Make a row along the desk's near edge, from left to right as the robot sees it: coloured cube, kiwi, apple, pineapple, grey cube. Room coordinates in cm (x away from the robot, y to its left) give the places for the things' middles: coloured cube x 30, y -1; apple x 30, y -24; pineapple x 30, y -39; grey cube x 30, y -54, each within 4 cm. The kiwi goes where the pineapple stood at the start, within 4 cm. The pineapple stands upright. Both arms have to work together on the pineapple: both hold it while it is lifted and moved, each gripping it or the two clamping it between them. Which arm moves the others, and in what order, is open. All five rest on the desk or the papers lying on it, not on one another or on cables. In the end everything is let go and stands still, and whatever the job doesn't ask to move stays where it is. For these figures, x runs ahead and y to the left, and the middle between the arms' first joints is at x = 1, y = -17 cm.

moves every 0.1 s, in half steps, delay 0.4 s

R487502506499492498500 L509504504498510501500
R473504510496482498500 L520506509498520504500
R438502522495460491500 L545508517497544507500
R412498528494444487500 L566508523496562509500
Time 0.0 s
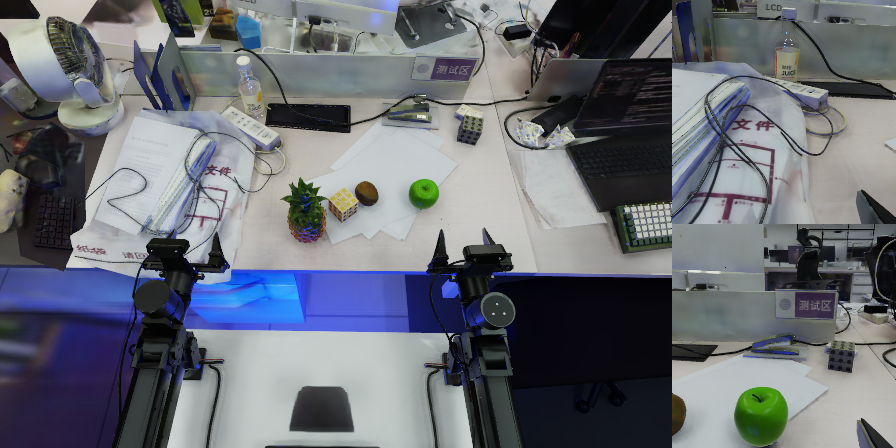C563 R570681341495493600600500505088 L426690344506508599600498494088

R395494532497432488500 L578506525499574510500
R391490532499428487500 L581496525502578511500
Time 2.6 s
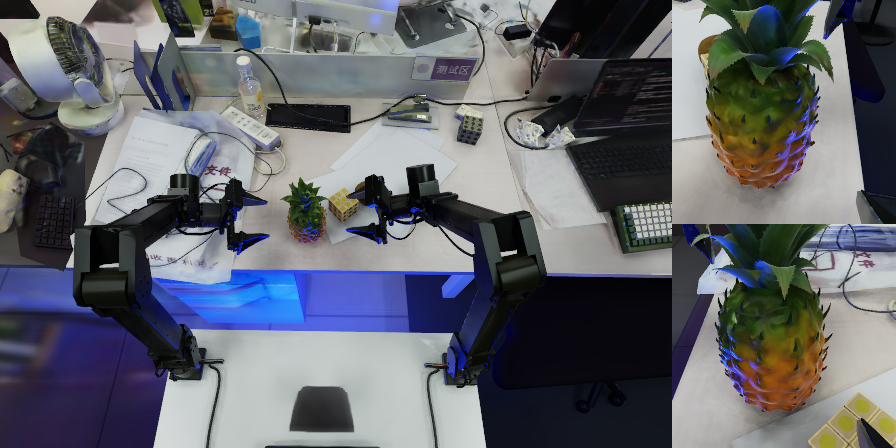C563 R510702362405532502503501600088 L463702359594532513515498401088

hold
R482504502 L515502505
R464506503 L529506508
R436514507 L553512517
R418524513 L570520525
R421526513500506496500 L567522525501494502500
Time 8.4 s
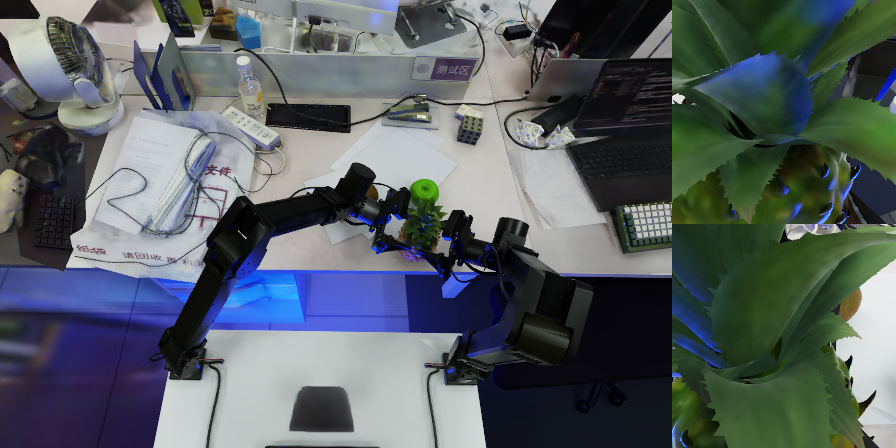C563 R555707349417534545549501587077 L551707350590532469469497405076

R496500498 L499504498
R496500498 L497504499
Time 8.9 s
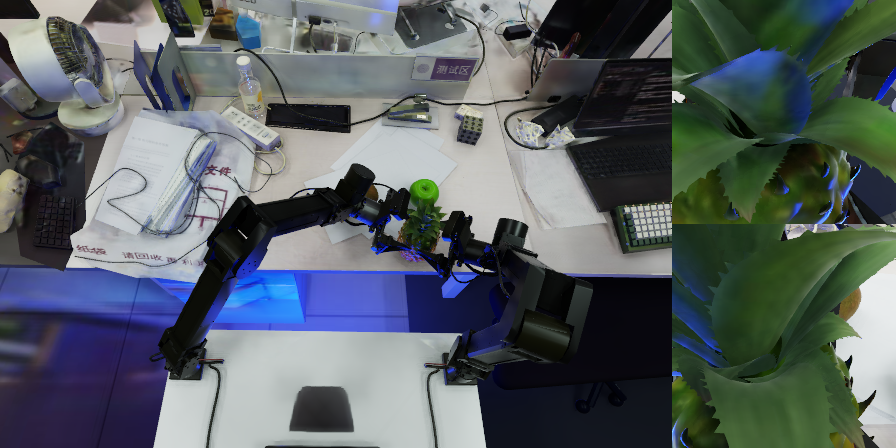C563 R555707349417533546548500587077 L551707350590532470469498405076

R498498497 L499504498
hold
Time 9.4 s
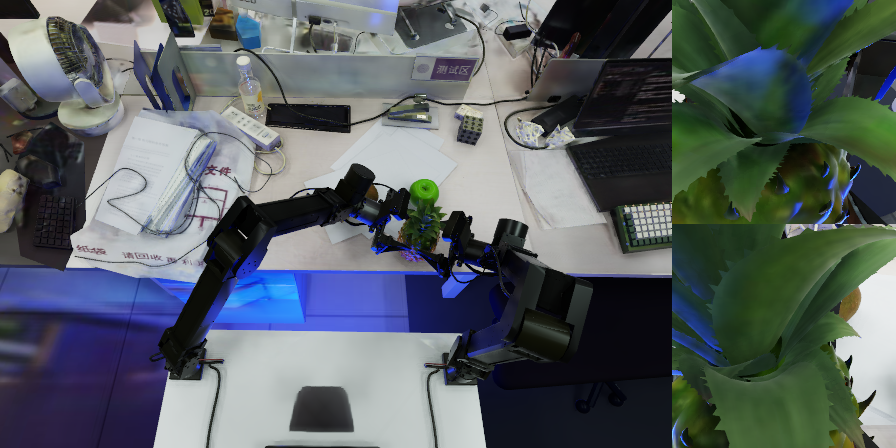C563 R555707349417532546548500588077 L551707350590532470469498405075

R497500499499500503512 L500502500500502500514
R497498499499500503509 L500502500500500500511
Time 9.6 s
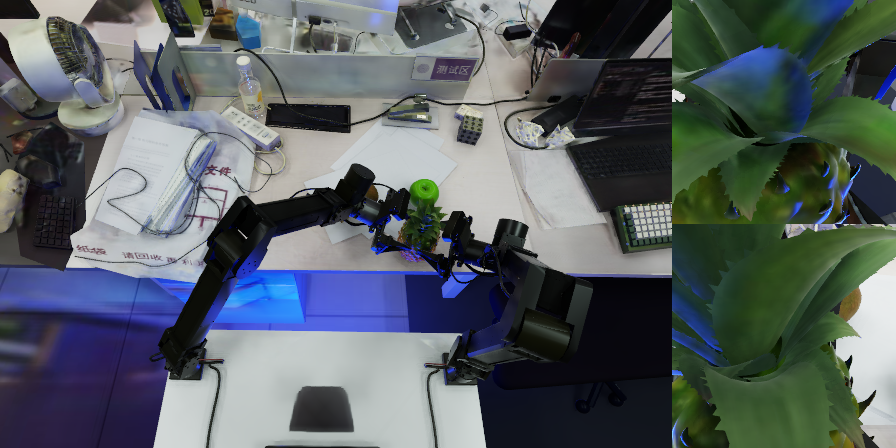C563 R555707349417532546548500588077 L551707350590532470468498405075

L503490501
L506486501504500495500
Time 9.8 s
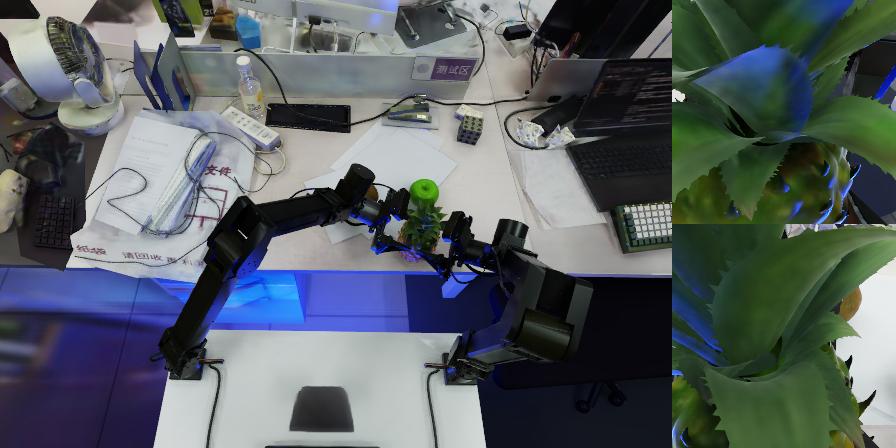C563 R555707349417532546548500588078 L551707350590532469468498405076

L503486501
L503488501
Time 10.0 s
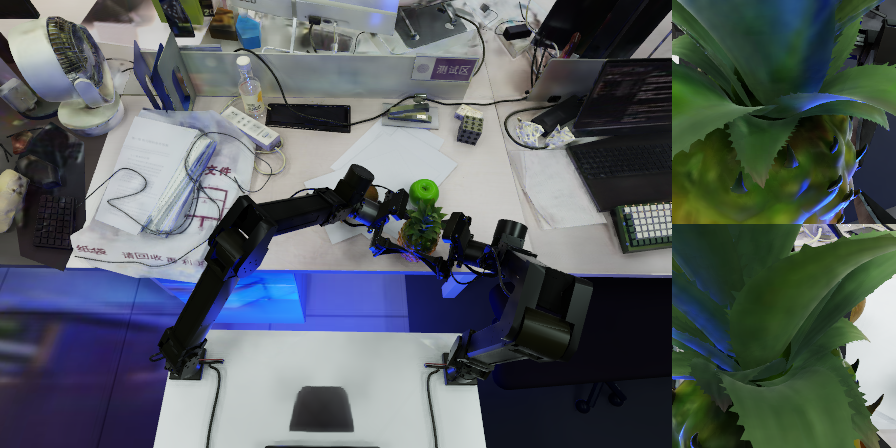C563 R554707348416531545547500588087 L550710351589533469469495405087

R514496496 L489486505
R528492488 L473484510
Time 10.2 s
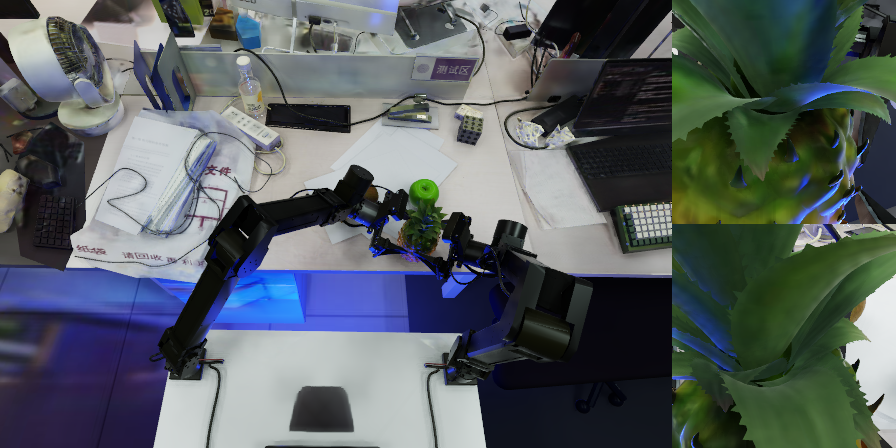C563 R554707348416531545547501588088 L550710351589533469469496405087

R543484474 L449478517
R550480462 L434474522
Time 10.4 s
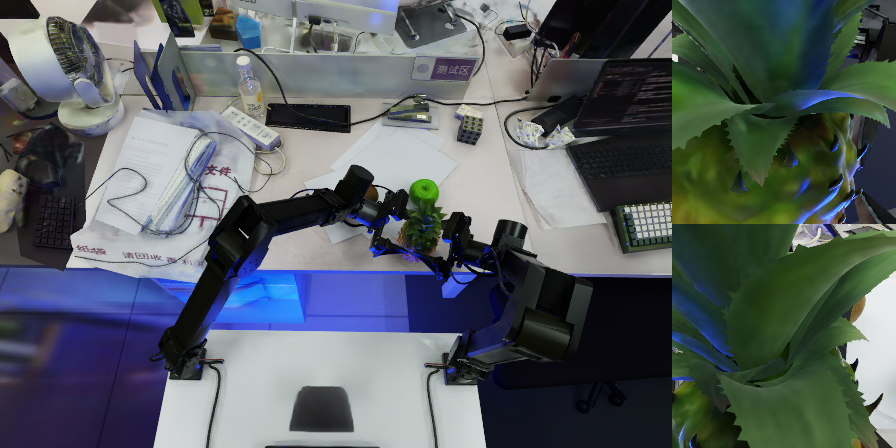C563 R554707348416531545548501588088 L550709351589533469469496405087

R556476477490506495500 L421476528497488514500
R558476495481516488500 L416482531495476526500
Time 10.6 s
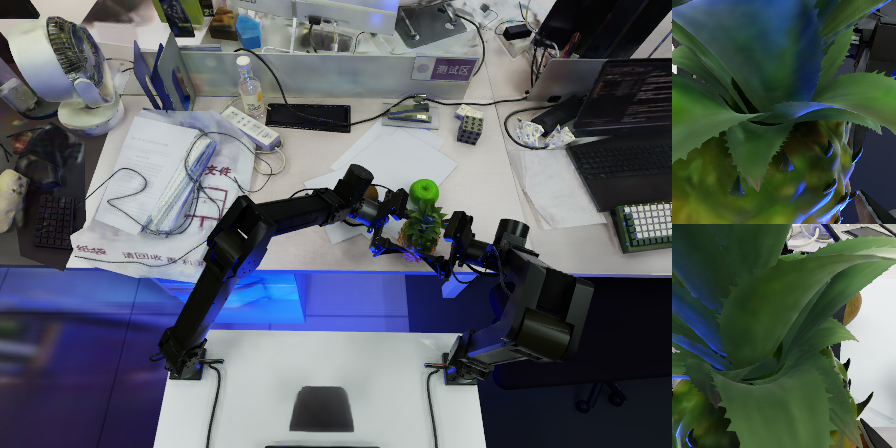C563 R557706348417531546548500588088 L549707351590532470469497405087

R556490526465530477500 L418494534492458540500
R553502547450544472500 L420506538489448551500
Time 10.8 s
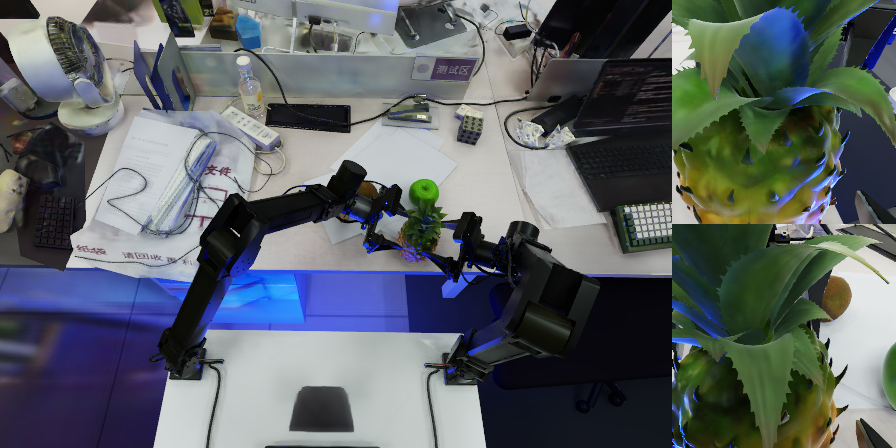C563 R563704346417532546549500587088 L543705354590532470470497405087

R554506565446552470500 L423514538488442557500
R558508568443558469500 L420514538486440558500
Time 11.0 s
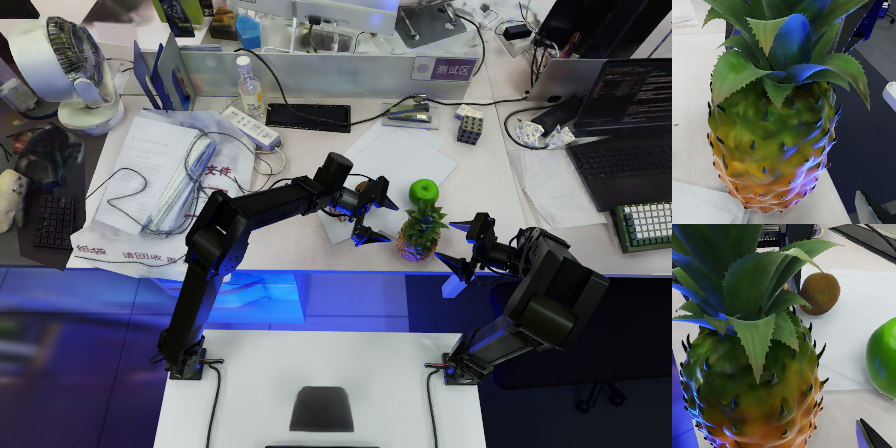C563 R567702346419534548552501586088 L537702356590536475475495403087

R557508566443560469500 L416514540485438556500
R559508565445560468500 L415510538485438556500
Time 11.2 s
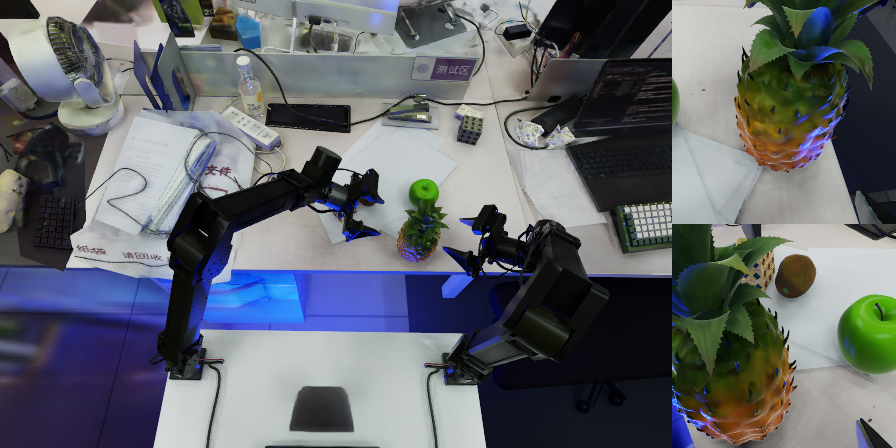C563 R572700349427546551560505580088 L529701360587547486489492401087

R549508564444560466500 L416510535487440555500
R539508563446558465500 L417510532487442555500
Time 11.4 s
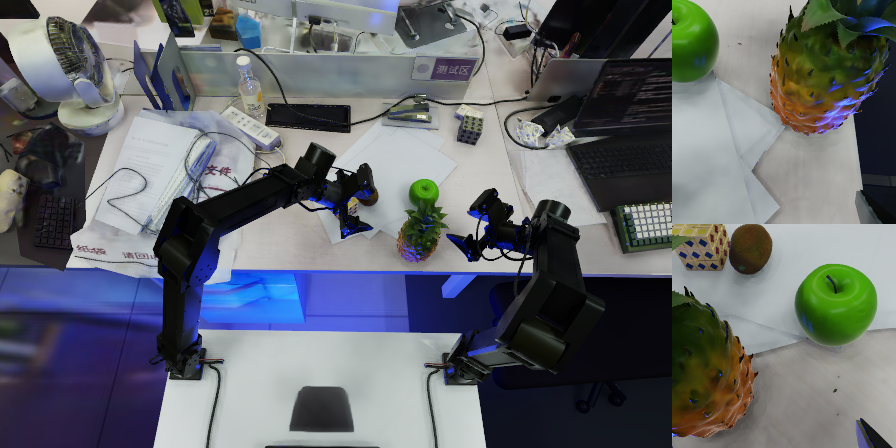C563 R577700357444564553575511565088 L521701364575566503514488402087

R491506562454548472500 L434514522488454545500
R451504558465538477500 L446520512488466533500
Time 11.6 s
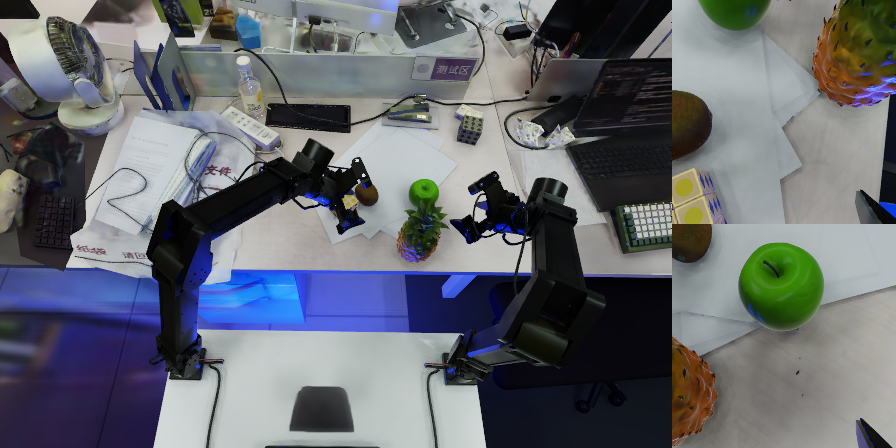C563 R581699363456574551583512554088 L515701367565575511530489405087

R412502533475528482500 L469516503493484519500
R400502512482524485500 L486512499496494509500
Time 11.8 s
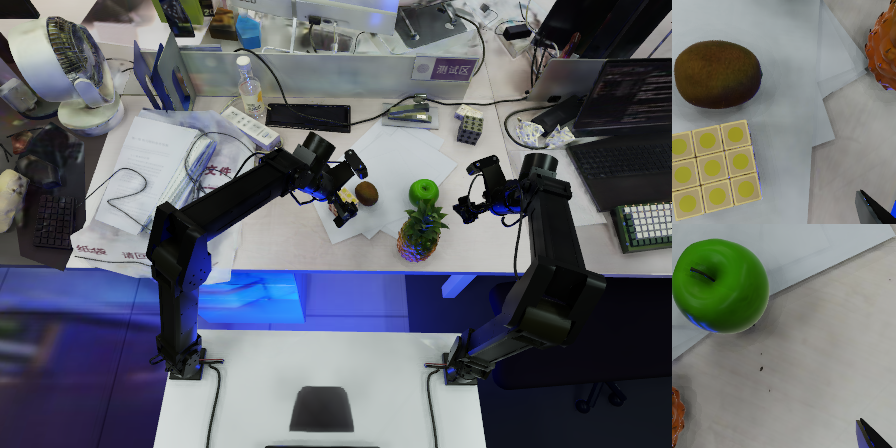C563 R584699370473586543592510537088 L509700371549585520548493413087

R425502499487518490500 L493508500
R457502498492514491500 L494508501
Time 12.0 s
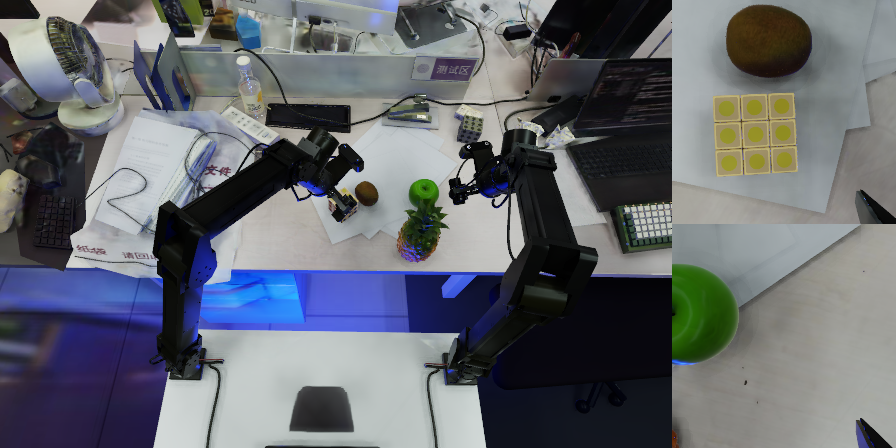C563 R581699377485593534597506524088 L503700373535591524560497420087

R494502499495512491500 L494508499
R507502500498508492500 L494510499
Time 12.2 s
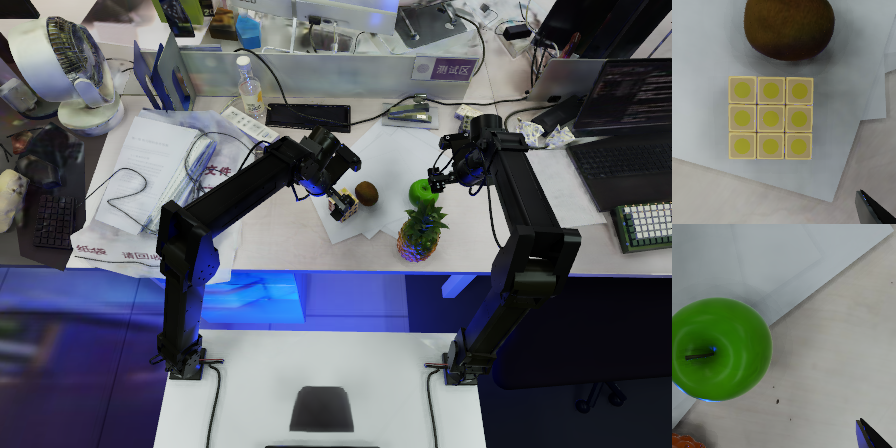C563 R570699381491595529598504518088 L501701374530592523563499422087

R512502500499504494500 L496508500
R512500500 L497504499
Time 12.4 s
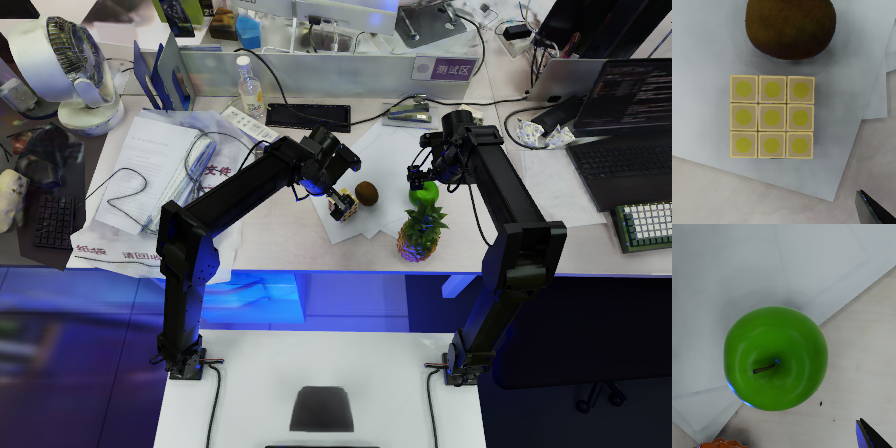C563 R562699381493596525599503515088 L501701374530592524563499423087

R510500501
R510502501
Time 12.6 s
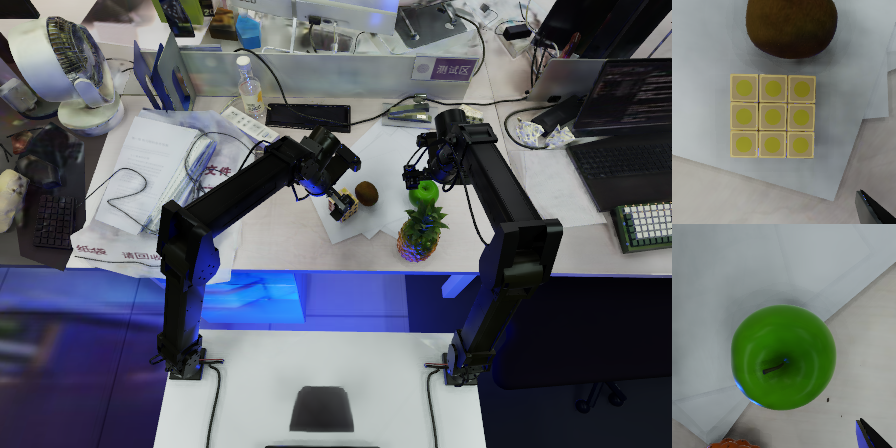C563 R561699381495597524599502512088 L501701374530593523563499423087

R507502500
R504500500
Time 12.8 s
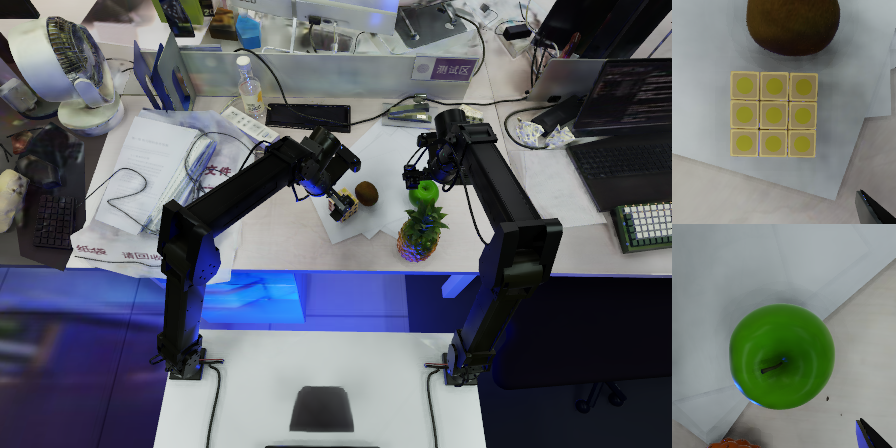C563 R561699381495597524599502511088 L501702373529593523564499423087

hold
hold
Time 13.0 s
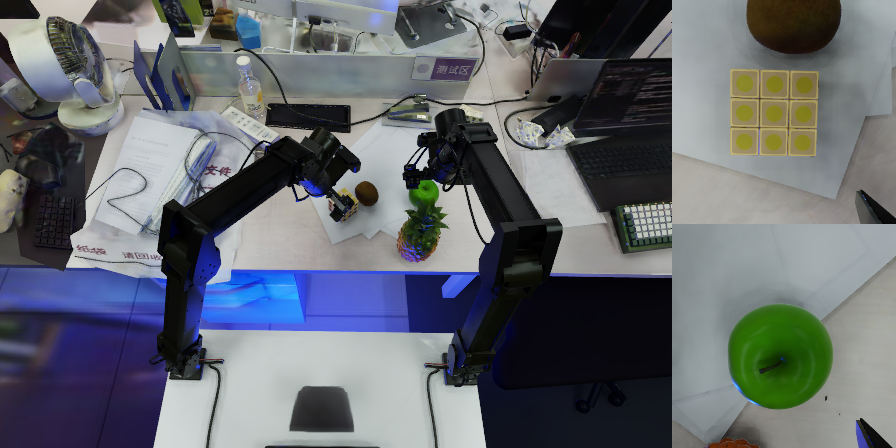C563 R561699381497597524599501511088 L500702373529593523564499423087

hold
R501512506 L510512505500498500487
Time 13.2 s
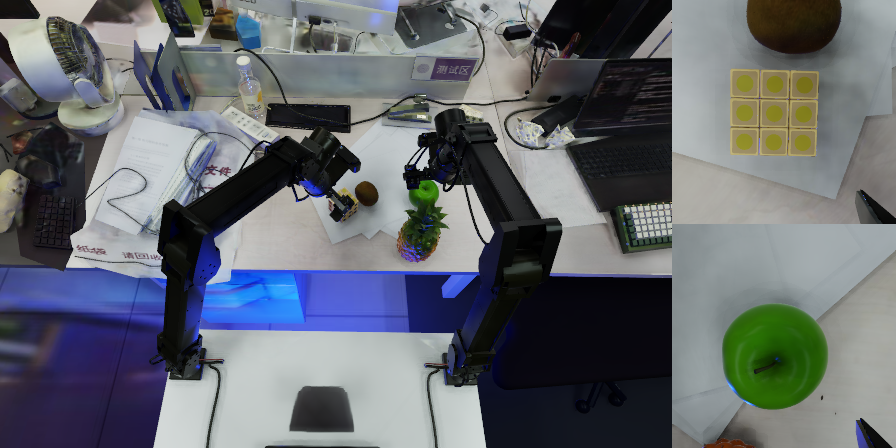C563 R562700381497597524599500511088 L500702373529593523564499423087

R502526511 L520526509500498500487
R500554519 L533552515500498500492
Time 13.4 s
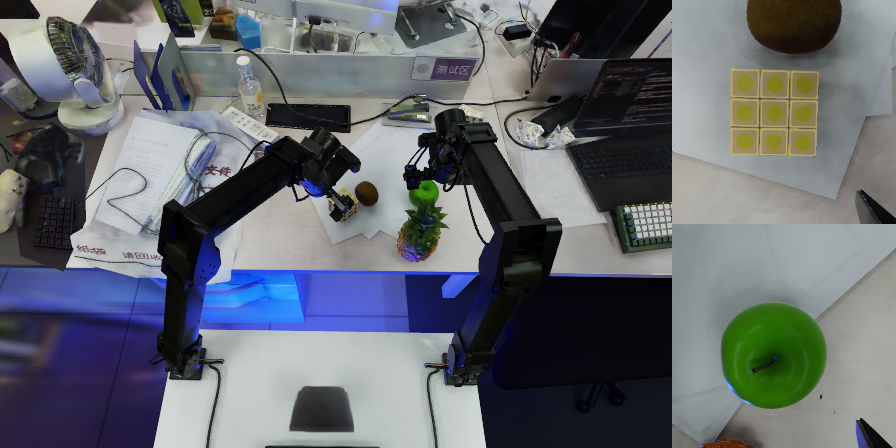C563 R562700381498597524599500510088 L500702373528593523564499423087

R500572523 L543566520
R500566523 L537564522
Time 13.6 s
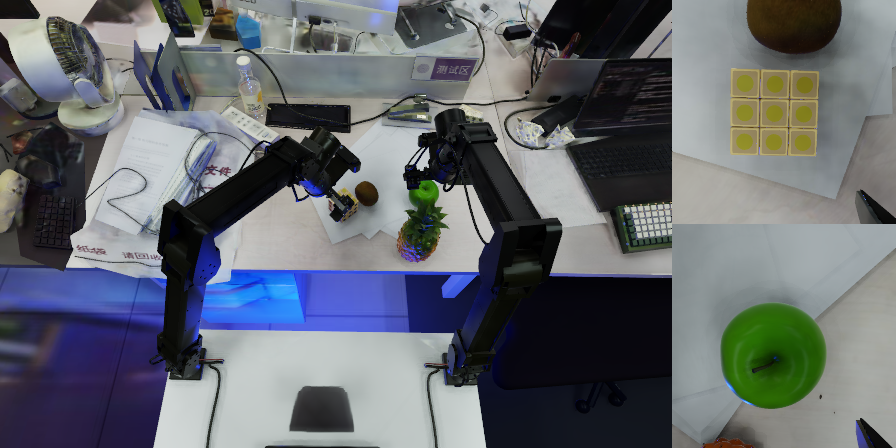C563 R562700381498597524599500510088 L501702374528593523564499423085

R499552522 L529554520
R499538517 L520538518
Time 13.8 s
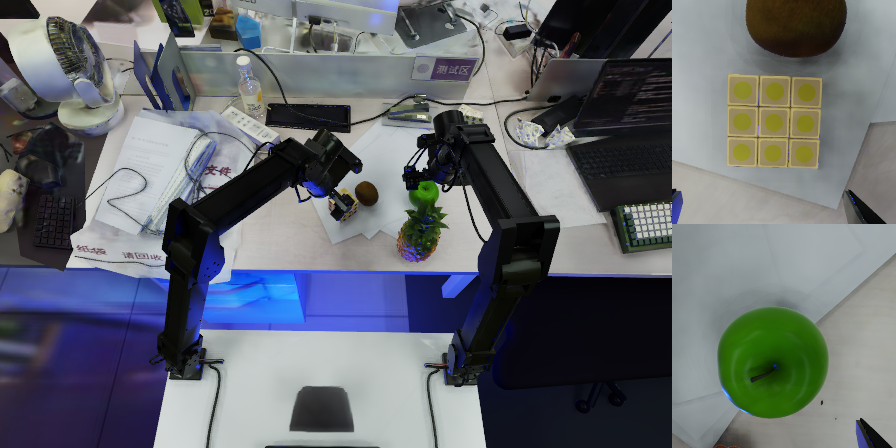C563 R562703382498597523599500510088 L502706374528593522565499424075

R499532514 L517532513
R501518509 L511516507
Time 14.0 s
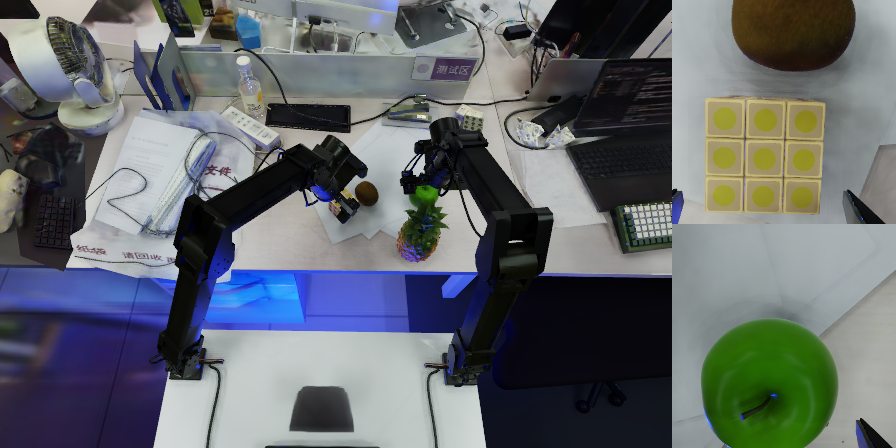C563 R562712384498597522599500510088 L506715376527594522565499424075

R500506504 L507504503
L506498501
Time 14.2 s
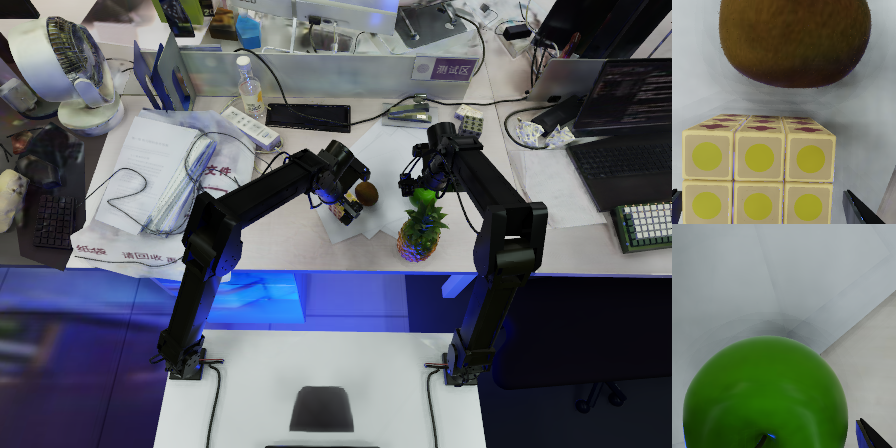C563 R562715385498597523599500510088 L508718378527594522565499424075

hold
hold
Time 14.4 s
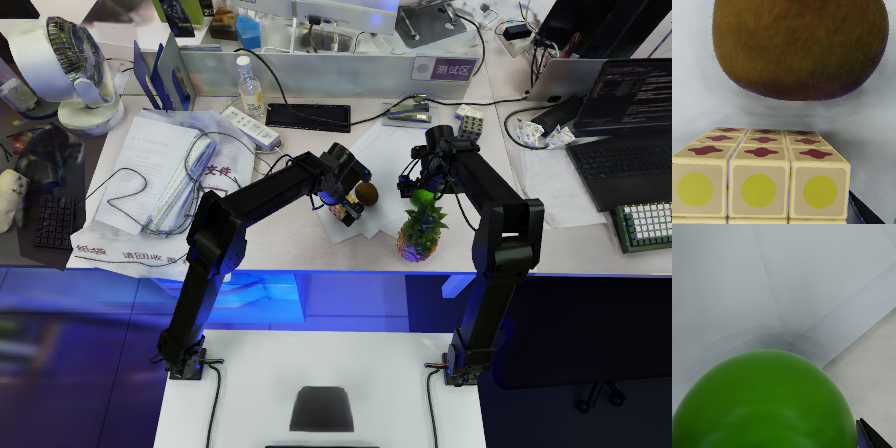C563 R562718386498597523599500510088 L509721379527594522565499424075

hold
hold
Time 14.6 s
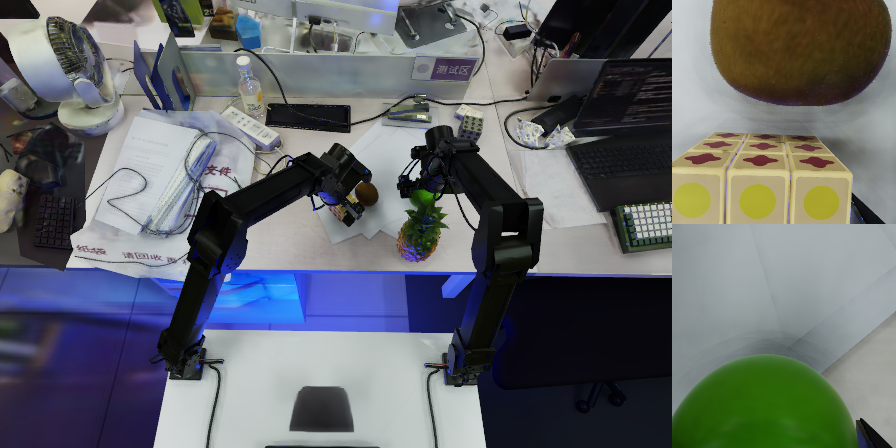C563 R562718386498597523599500510088 L509721379527593523565499424075

hold
hold
hold
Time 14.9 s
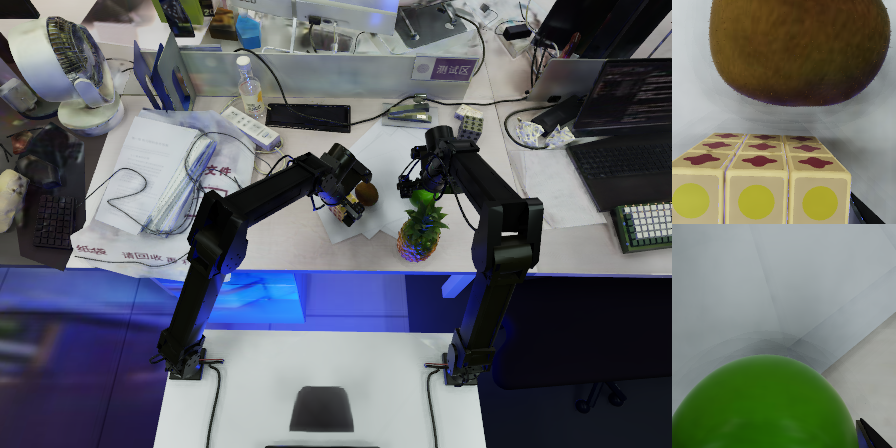C563 R562718386498597524599500510088 L509721379528593523565499424075

R500500500500500500460 L500502500500500500460
R500500500500500500460 L500500500500500500460
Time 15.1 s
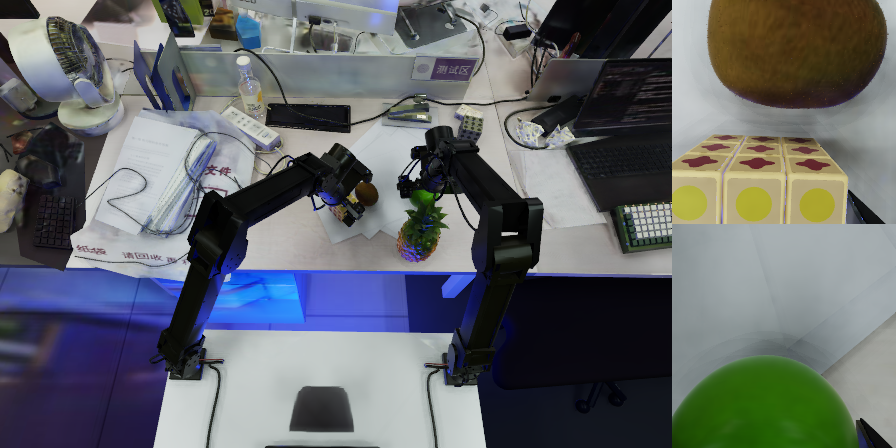C563 R562718386498597524599500510088 L509721379528593523565499424075

R500500500500500500460 L500500500500500500460
R500500500501500502460 L498502501500500500460
R500500500501500502460 L500502500500500500460
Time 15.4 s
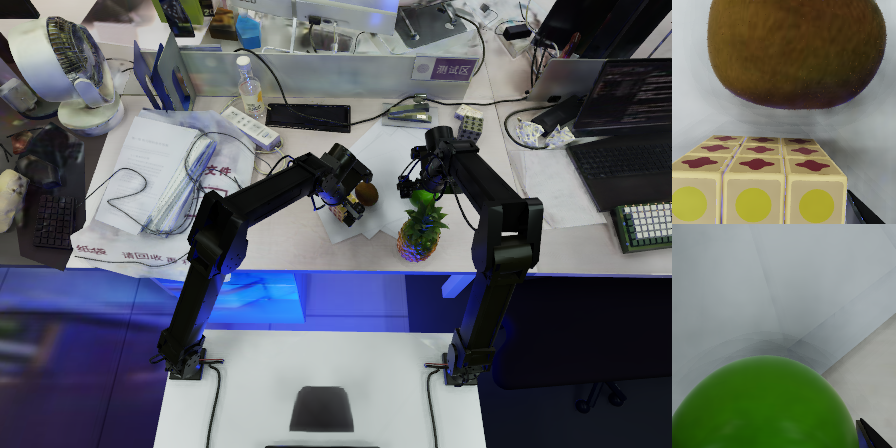C563 R562718386498597524599500510083 L509721379528593523565499424068

L500500500500500500460
R497480499 L496490498
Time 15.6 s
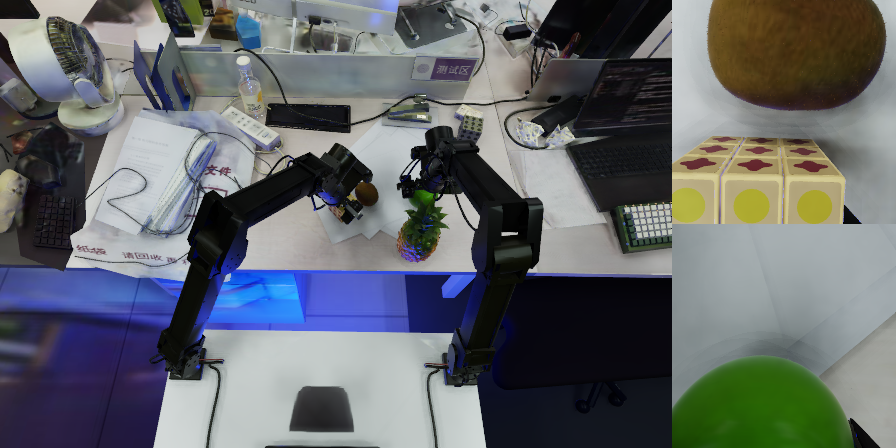C563 R562718386498597524599500510078 L509721379528593523565499424057

R496462498 L493482497
R491424494 L486458492
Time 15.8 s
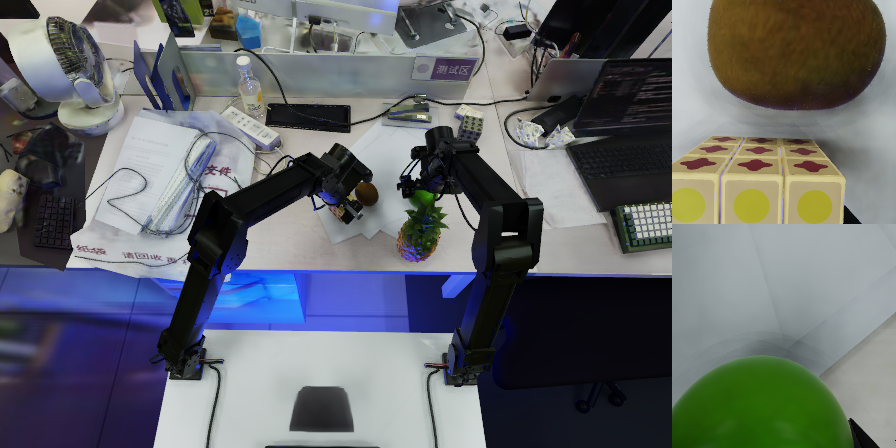C563 R562718386498597524599500510078 L509721379528593523565499424057

R489398490 L480434491
R488410488 L484436493
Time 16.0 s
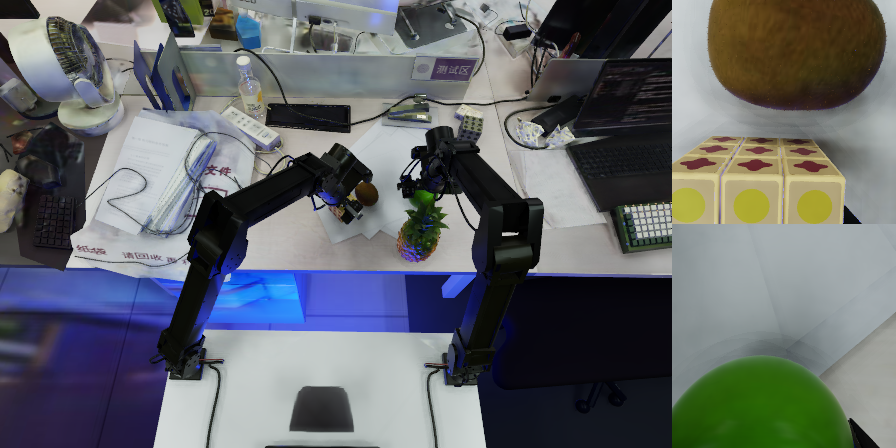C563 R562718386498597524599500510078 L509721379528593523565499424057

R492438486 L488452496
R496474486 L492476495
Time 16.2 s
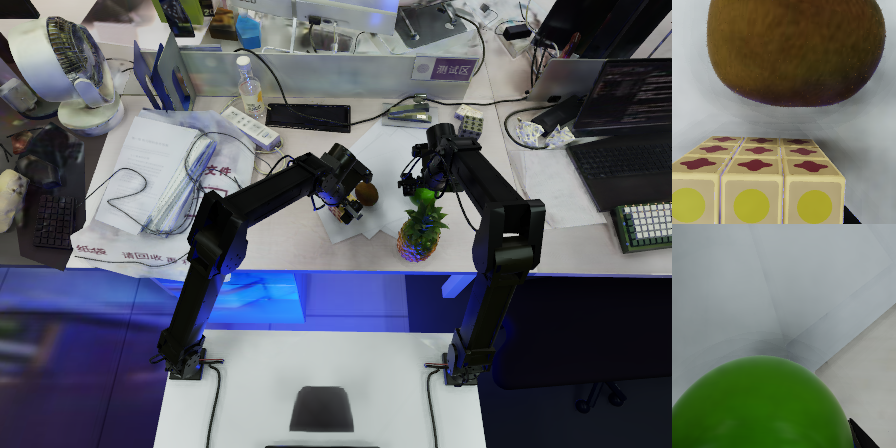C563 R562714386498597524599500510078 L509720378527594522565499424057

R498490492 L496486498
R498496497 L500488500
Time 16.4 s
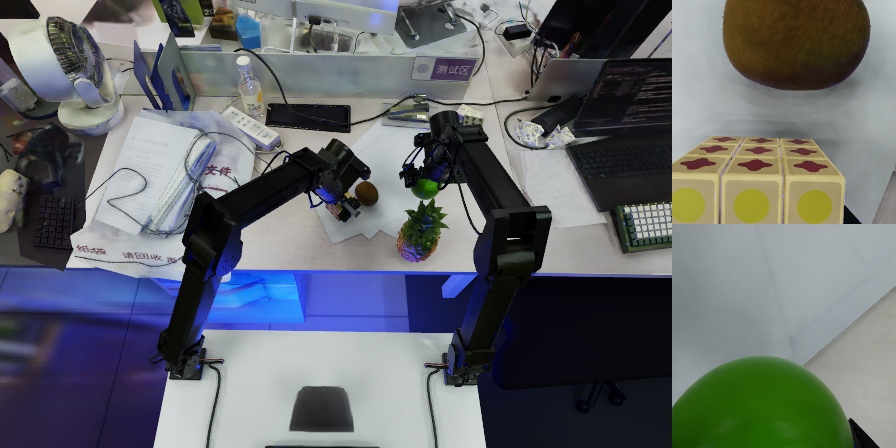C563 R561704387497597526599500510078 L507715378527593523565499424057

R497496499 L500488500
L500488500
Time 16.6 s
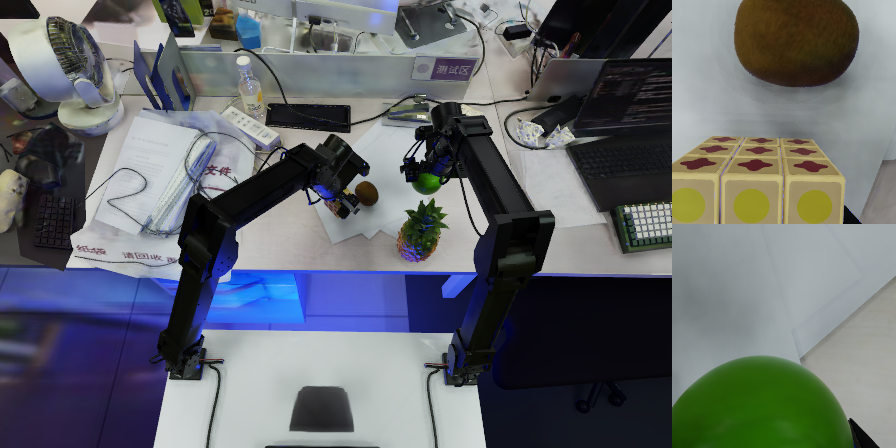C563 R560699385497597525599500510078 L506712377527594523565499424057

L500488500
L500494500
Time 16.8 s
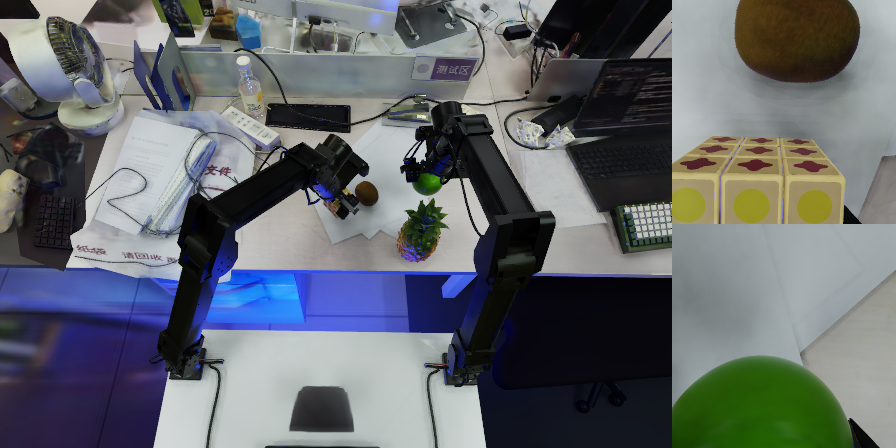C563 R560698385497597524599500510078 L506712377527594522565499424057

hold
hold
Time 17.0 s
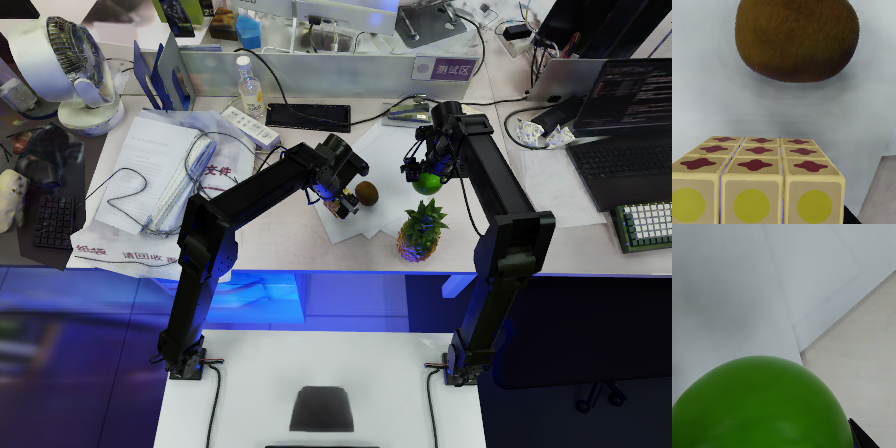C563 R560698385497597524599500510078 L506711377527593523565499424057

hold
R483500496 L483500492500492500490
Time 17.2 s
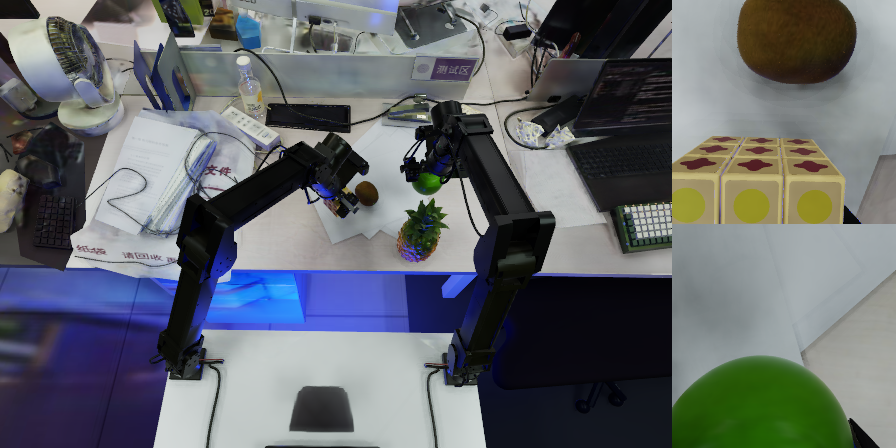C563 R560698385497597524599500510078 L506710377527593523565500424057

R466502490 L466502483500482500490
R425502481500504500490 L428502467502460499490
R395502475502508499490 L396504453502442499490
R372500471502510499490 L377504444503430498490
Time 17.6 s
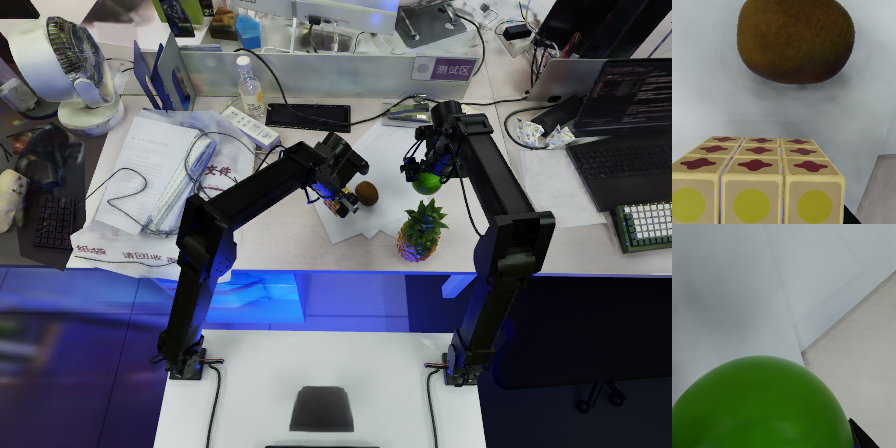C563 R559698385497597524599500510078 L505710376527593523565499424057

R368502468500512500490 L369506444504426500490
R373506465500514500490 L368506442504424500490
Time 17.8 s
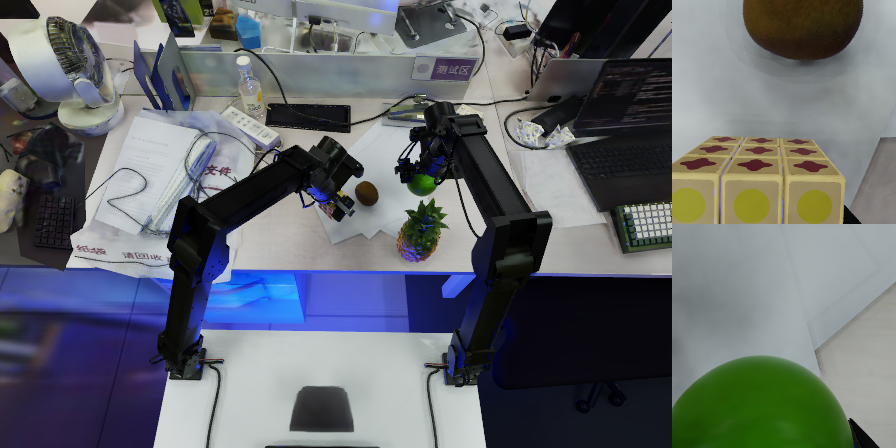C563 R553699383498597524599500510078 L499711372525594525572499431057

R376510459499514498490 L370508441503426501490
R416508425499512498490 L396518456503440501490
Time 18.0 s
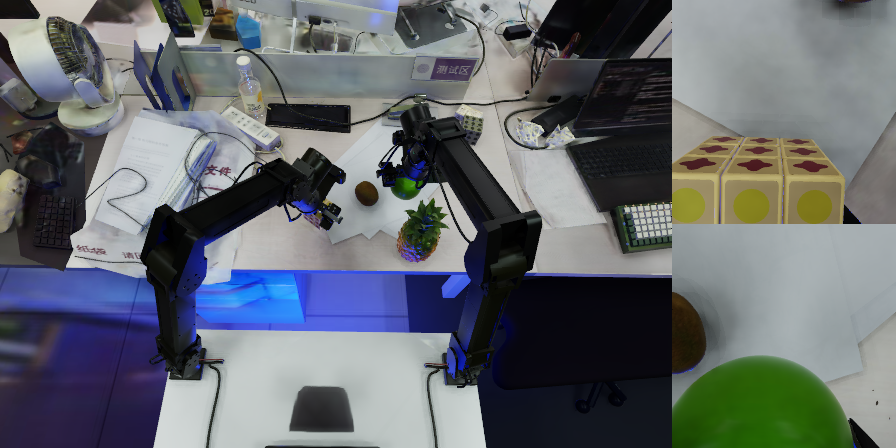C563 R540698380498597524600500509078 L487710365519594529585499447057

R456506393499512498490 L418530466501454502490
R494514391501510497490 L455546483501474502490
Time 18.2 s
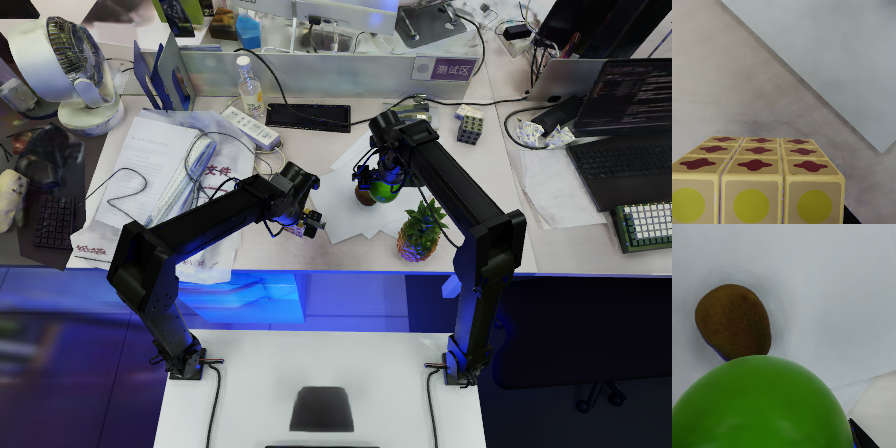C563 R529698378498597525600500508078 L477710360514594533593500462057

R510526409504510500490 L482556497503488501490
R511556449504506500490 L497548507503496501490
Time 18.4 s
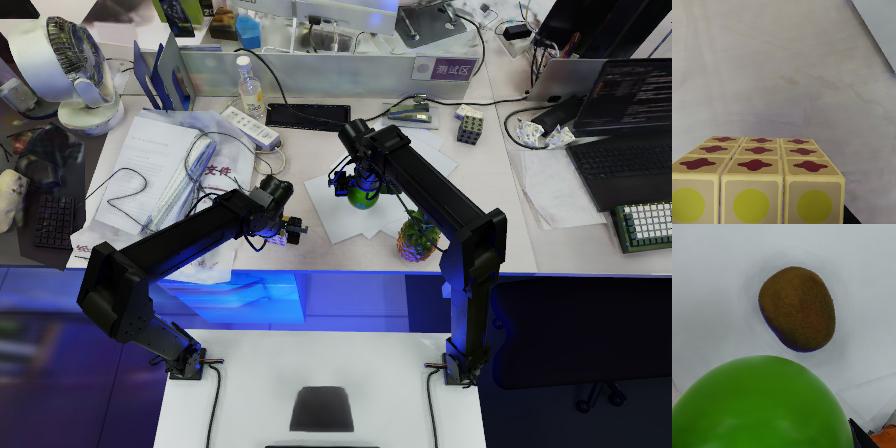C563 R515700370499597524600500505078 L463711353505593536599500487057

R504574483504504500490 L500540507
R500572504 L499522506
